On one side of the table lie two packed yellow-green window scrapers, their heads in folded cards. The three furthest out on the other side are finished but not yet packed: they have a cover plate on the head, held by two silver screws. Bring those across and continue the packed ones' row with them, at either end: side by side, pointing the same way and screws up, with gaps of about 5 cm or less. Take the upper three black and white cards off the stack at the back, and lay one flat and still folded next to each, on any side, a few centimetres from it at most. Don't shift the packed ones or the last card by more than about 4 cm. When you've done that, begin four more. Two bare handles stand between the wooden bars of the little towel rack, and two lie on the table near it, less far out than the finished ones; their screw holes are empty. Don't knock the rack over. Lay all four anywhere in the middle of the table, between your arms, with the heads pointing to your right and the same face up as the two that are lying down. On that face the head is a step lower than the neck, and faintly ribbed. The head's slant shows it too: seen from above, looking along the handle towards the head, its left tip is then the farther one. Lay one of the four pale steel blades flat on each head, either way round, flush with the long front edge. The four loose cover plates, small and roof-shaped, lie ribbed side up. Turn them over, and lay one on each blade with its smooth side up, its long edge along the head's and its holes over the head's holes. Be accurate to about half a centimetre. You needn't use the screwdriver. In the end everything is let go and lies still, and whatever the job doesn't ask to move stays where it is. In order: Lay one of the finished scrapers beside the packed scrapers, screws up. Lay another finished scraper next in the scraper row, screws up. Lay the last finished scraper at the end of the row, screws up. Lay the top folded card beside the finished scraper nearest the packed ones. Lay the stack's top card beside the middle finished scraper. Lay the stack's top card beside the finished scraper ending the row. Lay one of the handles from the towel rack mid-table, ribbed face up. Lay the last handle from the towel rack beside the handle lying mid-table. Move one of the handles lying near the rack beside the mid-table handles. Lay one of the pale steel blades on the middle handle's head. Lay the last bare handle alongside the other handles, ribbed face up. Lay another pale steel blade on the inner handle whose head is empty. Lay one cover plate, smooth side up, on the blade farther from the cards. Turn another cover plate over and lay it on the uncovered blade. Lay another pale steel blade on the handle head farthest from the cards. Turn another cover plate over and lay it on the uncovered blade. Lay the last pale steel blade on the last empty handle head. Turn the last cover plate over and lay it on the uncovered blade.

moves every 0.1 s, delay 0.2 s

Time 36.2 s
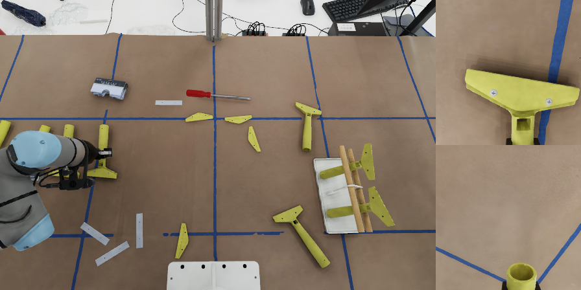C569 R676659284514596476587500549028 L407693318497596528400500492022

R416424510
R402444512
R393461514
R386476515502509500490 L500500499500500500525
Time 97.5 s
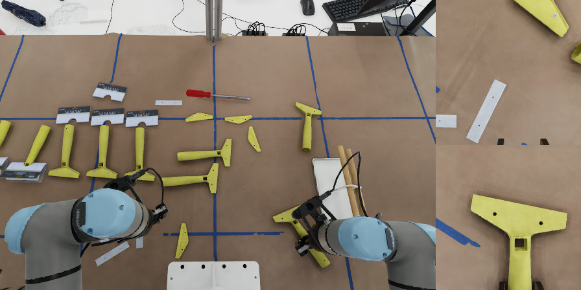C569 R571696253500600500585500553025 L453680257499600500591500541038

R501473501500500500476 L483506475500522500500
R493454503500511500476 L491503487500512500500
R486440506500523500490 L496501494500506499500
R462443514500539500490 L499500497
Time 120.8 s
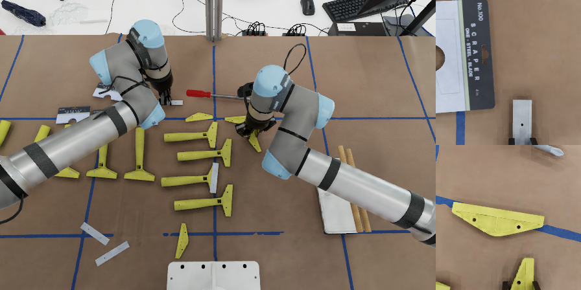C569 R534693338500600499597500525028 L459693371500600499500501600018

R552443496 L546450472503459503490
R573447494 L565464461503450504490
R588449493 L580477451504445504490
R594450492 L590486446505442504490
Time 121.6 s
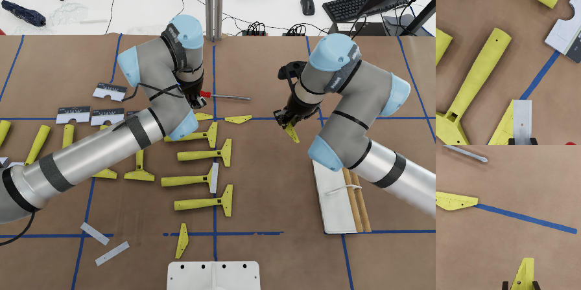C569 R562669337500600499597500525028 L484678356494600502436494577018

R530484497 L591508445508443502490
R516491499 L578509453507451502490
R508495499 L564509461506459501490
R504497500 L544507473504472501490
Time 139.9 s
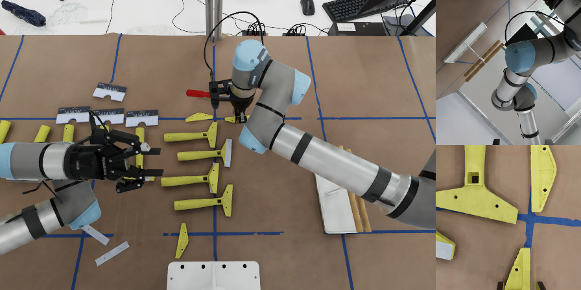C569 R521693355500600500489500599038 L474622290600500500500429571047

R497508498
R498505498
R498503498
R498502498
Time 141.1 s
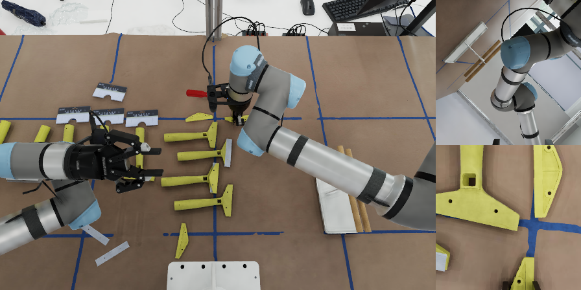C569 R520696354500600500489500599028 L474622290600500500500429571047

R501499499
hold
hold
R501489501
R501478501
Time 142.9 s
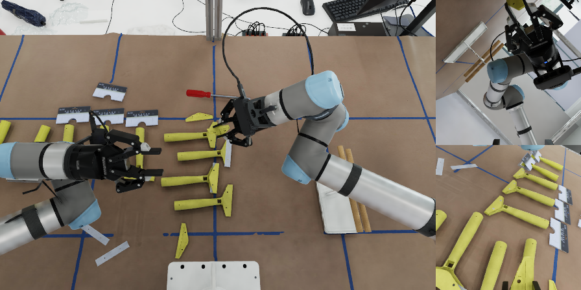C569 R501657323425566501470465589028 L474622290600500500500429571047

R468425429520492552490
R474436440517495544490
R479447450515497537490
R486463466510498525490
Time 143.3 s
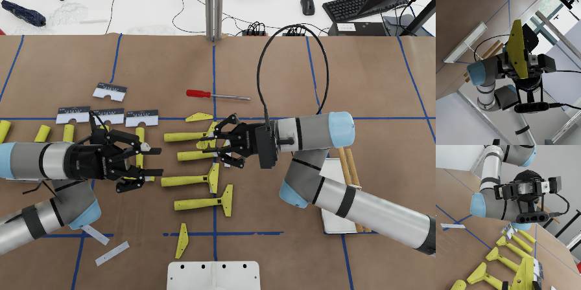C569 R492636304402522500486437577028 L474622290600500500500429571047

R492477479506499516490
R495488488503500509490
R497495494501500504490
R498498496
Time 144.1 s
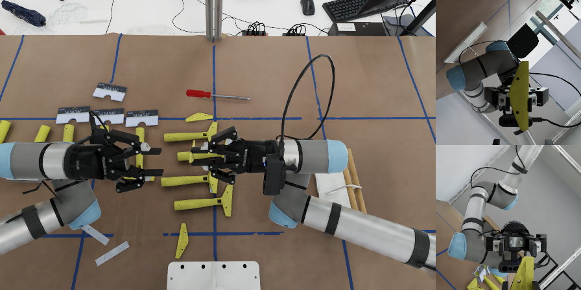C569 R488627295400501500500430571028 L474622290600500500500429571047

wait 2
L505507507
L509514513500500501500
L518526524499500502500
L526535533
L532532530499500503500
L536526525
L533517516
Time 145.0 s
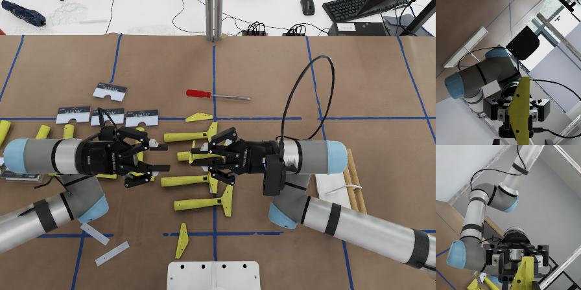C569 R488627295400500500500430571028 L478627295600501500500429571047

L529510510
L523507505
L518505502
L512503501
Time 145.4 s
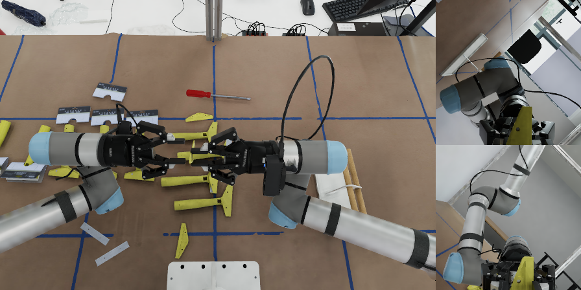C569 R488627295400500500500430571028 L486632300600502500501430571047

L507503500
L504502500500500500493
L502502499500500500493
L501502499500500500489
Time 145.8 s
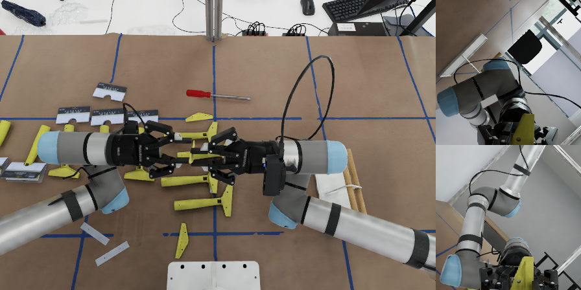C569 R488627295400500500500430571028 L489632300600502500501430571047

L501502499500500500489
L501502499500500500460
L501501499500500500460
L501501499500500500461
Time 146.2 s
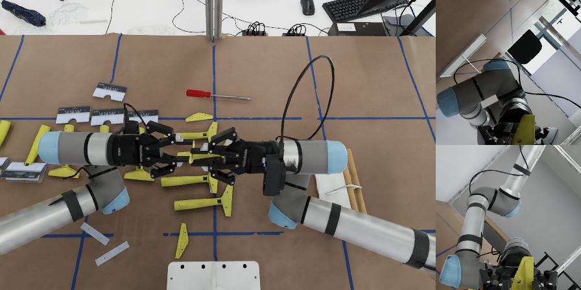C569 R488627295400501500500430571028 L489632300600502500501430571038

L501501499500500500463
L500501500500500500473
L500501500500500500473
R500500499500500500517 L500501500500500500473
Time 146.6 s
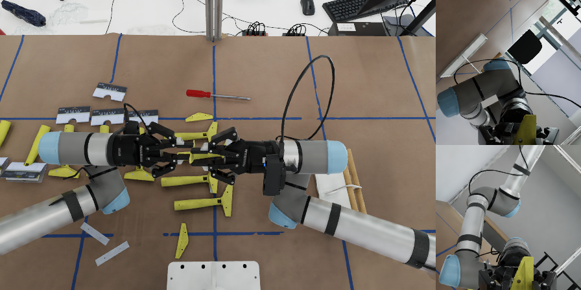C569 R488627295400500500500430571028 L489632300600502500501429571027

R500499499500500500517
R500499499500500500517
R500499499500500501517
R512500499500500501510
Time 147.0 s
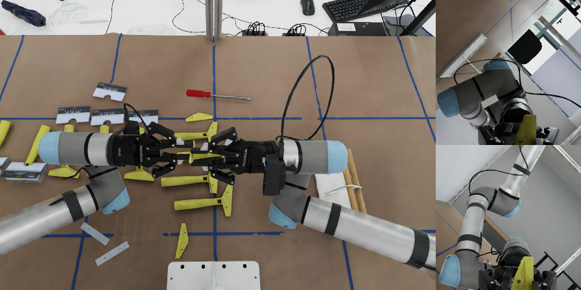C569 R488627295400501500500430571034 L489632300600502500501429571027

R523500499
R548503499500500492500
R569504500500500483500
R589510500500500472500 L490500499
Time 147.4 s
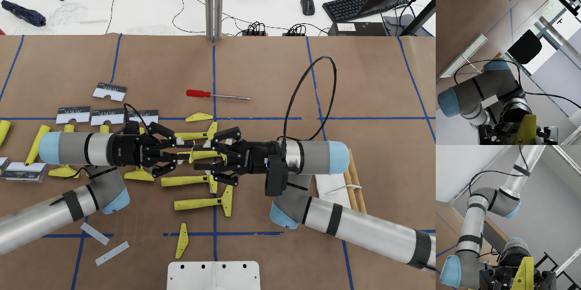C569 R491627295400500500500430571045 L489633300600502500501429571027

R602514500500500464500 L479500500500500501490
R610518499500500459500 L476509500505500510490
R615520498500500457500 L477516502510499518490
R617521498499500455500 L493531504517501530490
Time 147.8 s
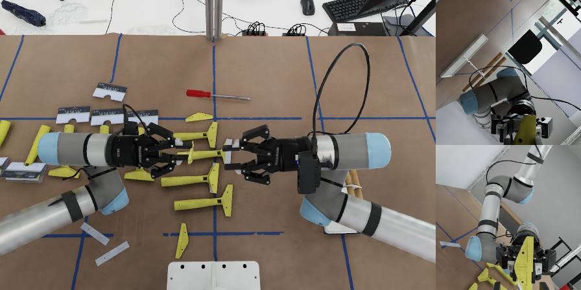C569 R512630296403524500483431571045 L486633300600503500502429571027

R618522497499500455500 L509543506523502540490
R619522497499500454500 L522553506526506548490
R619522497499500454500 L531559507528509553490
R620521497499500454500 L534563506527513556490
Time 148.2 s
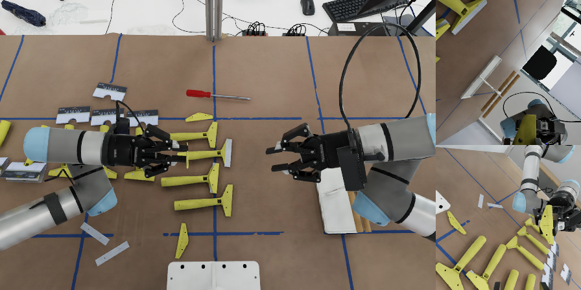C569 R540636296419559500459442570045 L486641301596529502522423560027

R620521496499500455500 L537565504526517558490
R620521496499500455500 L539565504524521560490
R621521496499500454500 L541566504522524562490
R618520496499500455500 L543565503519528564490
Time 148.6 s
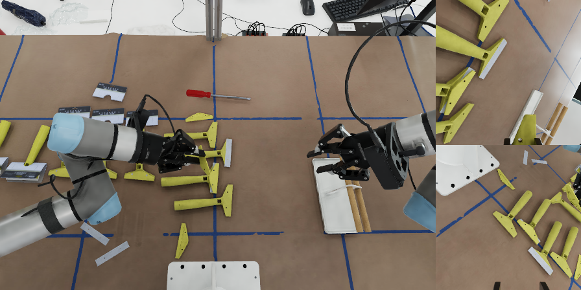C569 R565641296443582501442459570045 L494654303579562505554428543027

R616519496499500456500 L545564503517531566490
R599516496499500462500 L547560503513532566490
R583513496499500469500 L549555503509533566490
R557508497499500479500 L543542502505529557490
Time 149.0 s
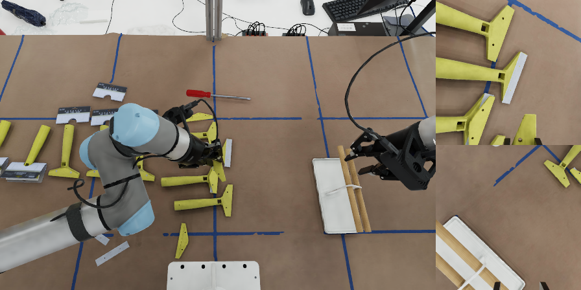C569 R596647296481598501431486571045 L505671305539592506590460518026

R536504498499500487500 L537529501502525547490
R520502499500500493500 L525515499500517532490
R510501500500500496500 L515507499499510520490
R505500500 L508502499499505511490
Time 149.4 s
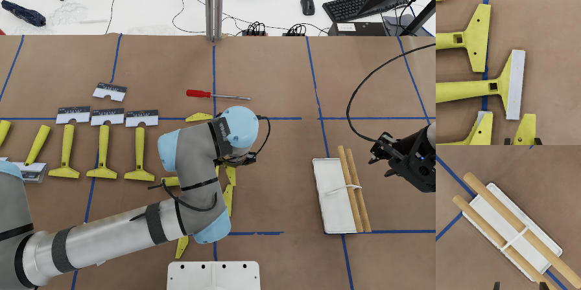C569 R609649295498600500430499571045 L516681306496600506600504495026

R503500500 L504501500500502505490
L502500500
hold
hold
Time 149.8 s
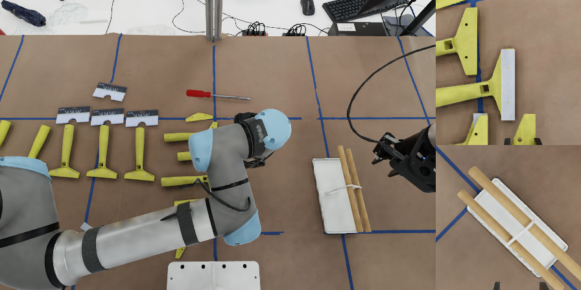C569 R610649295500600500430500571045 L518682306487599506599513491026

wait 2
L497502511
L495505521500501500490
L491510541
L487513558
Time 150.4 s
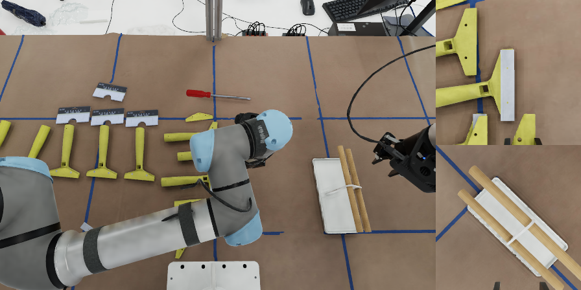C569 R610649296500600500430500571045 L518683306487599506599514490026

L486518559500502500490
L486521556
L489521541
L492521528
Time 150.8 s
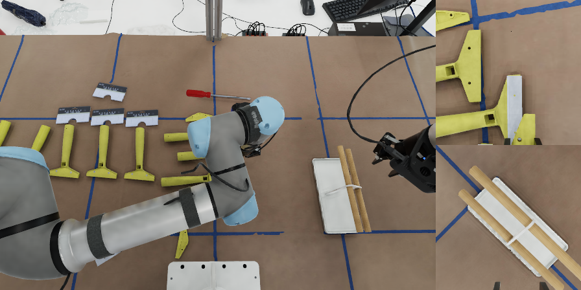C569 R610649295500600500430500571045 L515686319487599506598514489026

L494518517
L496514510
L497509506
L498505504
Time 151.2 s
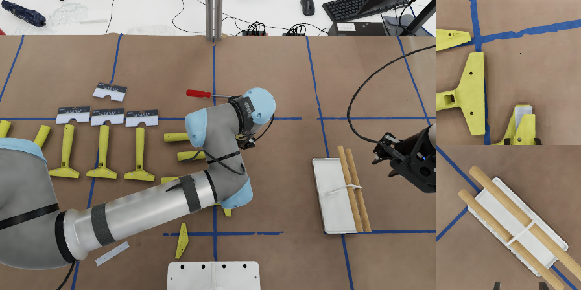C569 R610649295500600500430500571045 L513692325487599506598514488026

L499502503
L499501502
L499500502500500500514
L499499502500500500509
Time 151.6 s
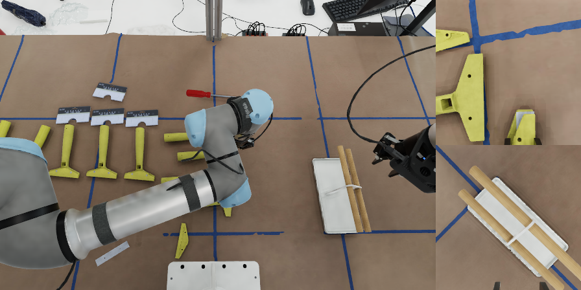C569 R610649295500600500430500571045 L513693325487599506598514488026

L499499502500500500509
L500499502500500500509
L500488502500500500507
L500477502
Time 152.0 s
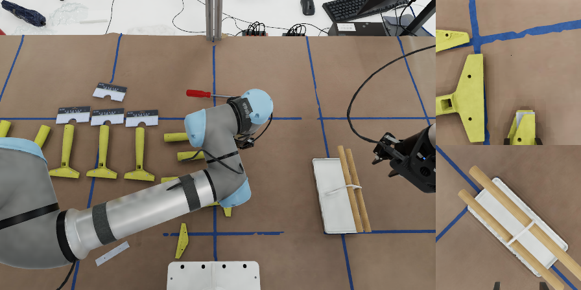C569 R610649295500600500430500571045 L512693325487599506598514488036

L492462495499503500500
L485451489499506499500
L465457471498511499500
L446467455497515499500
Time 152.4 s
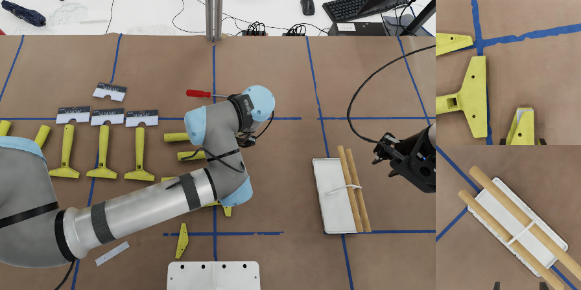C569 R610649295500600500430500571045 L513688325487599506598514487035

L431478442497518498500
L422487431496520498500
L417493426496521498500
L415495424496521498500
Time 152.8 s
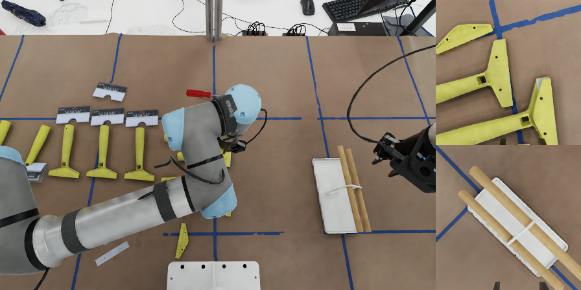C569 R610649295500600500430500571045 L500679314489599505596512474035

L413496423496521498505
L413497422497521498505
L413497422497522498506
L413496422497522498506
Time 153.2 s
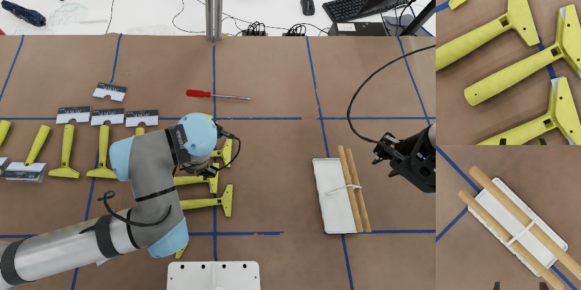C569 R610649295500600500430500571045 L480679296492600504590509458035

L414496423497522498500
L414496423497522497500
L414496423497522497500
L414497423498522497500
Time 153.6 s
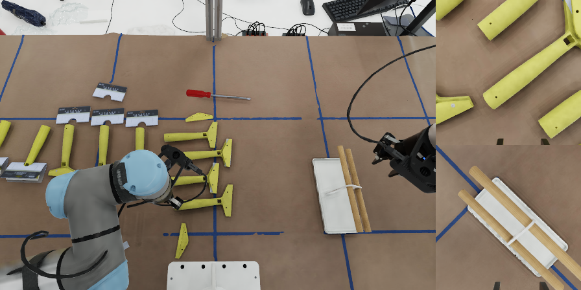C569 R610649295500600500430500571045 L462678280494600503582507444040

L415499423498522497500
L415502423498522497500
L418506426498521497500
L420510428498521497500
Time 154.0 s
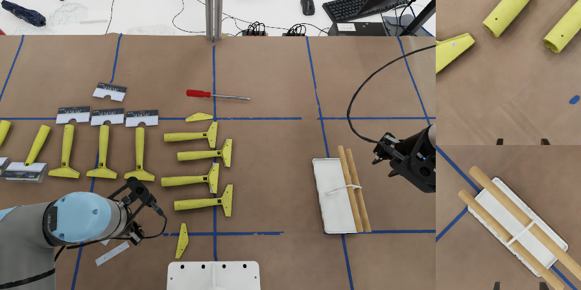C569 R610649295500600500430500571045 L439679258497600502569503428040

L432511440498517498500
L444512450499515498500
L462508467499510499500
L476505480500506499500
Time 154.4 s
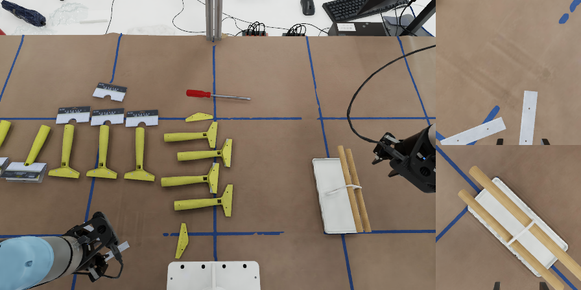C569 R610649295500600500430500571045 L423681244499600501558501419040

L487502489500503499500
L493500495
L496500497
L498500499
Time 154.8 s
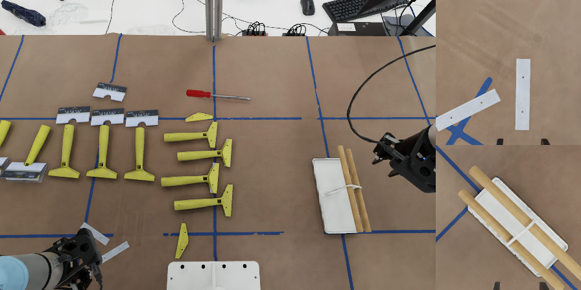C569 R610649295500600500430500571045 L416683237500600500553500415040

hold
hold
hold
L506503503500500501496
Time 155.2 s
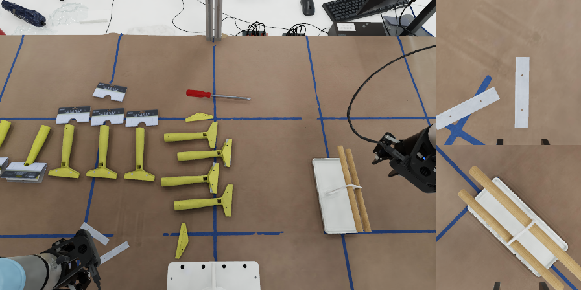C569 R610649295500600500430500571045 L415683237500600500552500415040

L514507507
L526515514500500501489
L537522520500500500489
L534527518500500500492
L528531515500500500493
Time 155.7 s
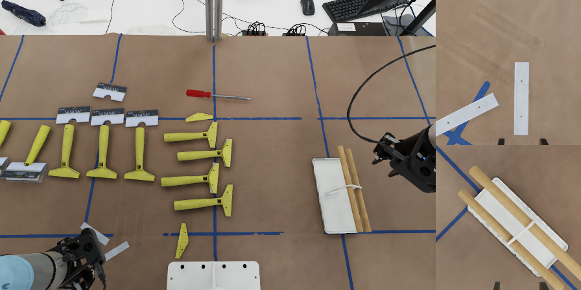C569 R610649295500600500430500571045 L419685239500600500552500415036

L518528510
L510524506
L506519503
L503514502
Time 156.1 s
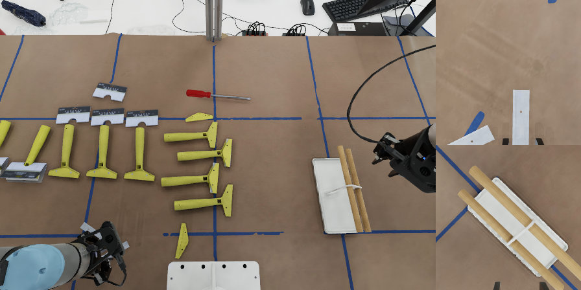C569 R610649295500600500430500571045 L425692242500600500552500415029

L502509501
L501505501
L501502501
hold
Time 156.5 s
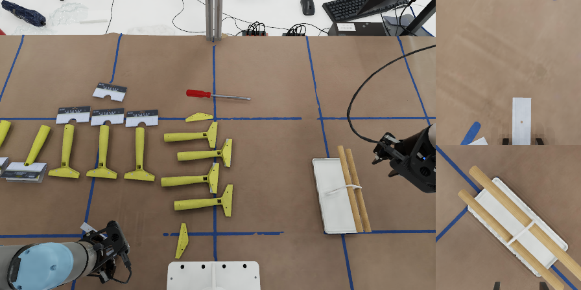C569 R610649295500600500430500571045 L426695242500600500552500415029

hold
hold
L500500501500500500470
L500500500500500500470
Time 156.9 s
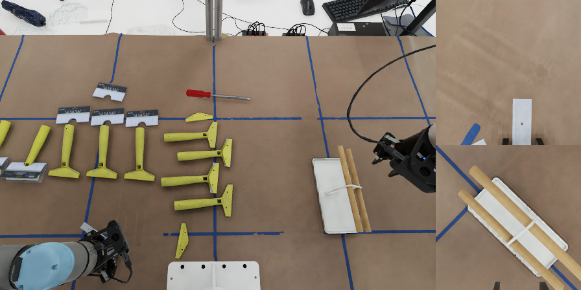C569 R610649295500600500430500571045 L426696243500600500552500415029

L500500500500500500470
hold
L500500500500500500481
L500500500500500500482
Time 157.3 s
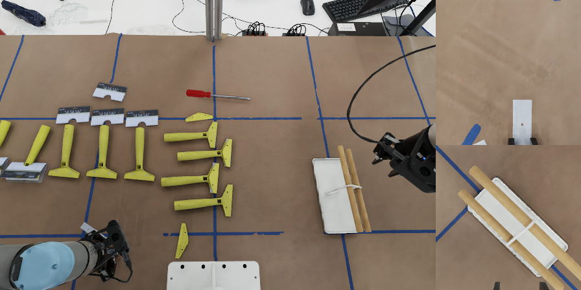C569 R610649295500600500430500571045 L426696243500600500552500415018

L500488500500500500482
L500476500
L507456503500511501490
L512441507500521501490
L536444520500536502490
L557452532500547503490
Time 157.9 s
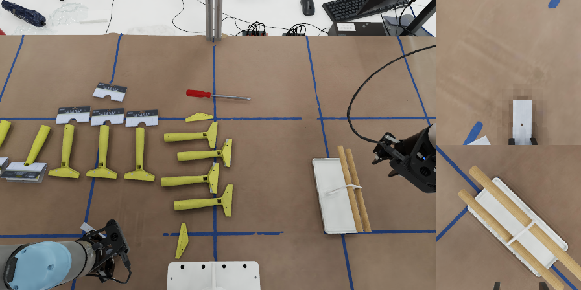C569 R610649295500600500430500571045 L427691243500600500550500414018

L577466542500556504490
L590478549500561504490
L598486553500563505490
L601492556499565505490
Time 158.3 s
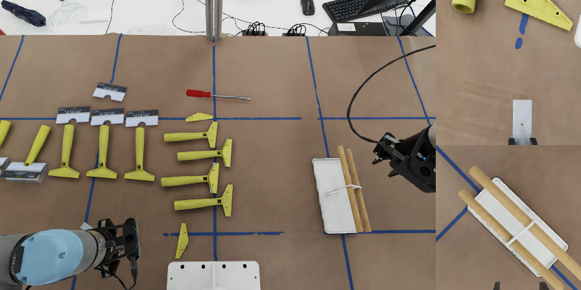C569 R610649295500600500430500571045 L439680250498600501517501401018

L604495557499565506490
L604496557498566506490
L605497557497566506490
L605498557497566506490
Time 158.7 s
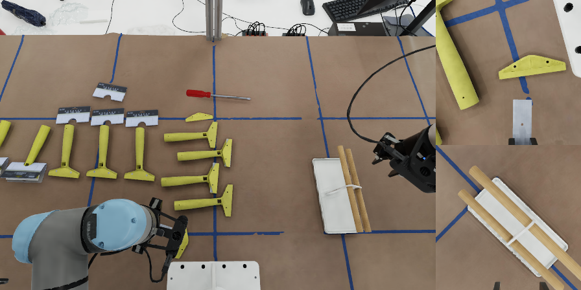C569 R610649295500600500430500571045 L466678265494600503458500409018

L605499557496565506490
L605501557496565507490
L603504556495564507490
L600506555495563507490
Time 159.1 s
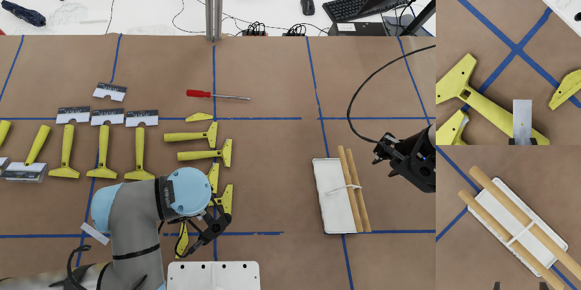C569 R610649295500600500430500571045 L491678278491600504417495445018

L585508547495554506490
L571508539496545505490
L548506526497530503490
L530504516498519502490
